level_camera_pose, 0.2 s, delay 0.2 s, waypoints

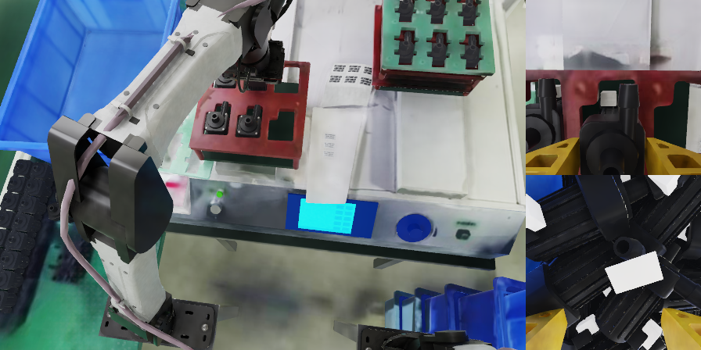R 516 566 -66, 5 100 -2, 6 -2 -100, 61. L -43 564 399, 1 94 35, 99 3 -12, 39. Camera 880, -5 94 33, 100 6 0
R629641234505600498506498400061 L489641350501594535599503488039

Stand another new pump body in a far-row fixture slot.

R629639235508600501507500400062 L488640349505593537599499489000
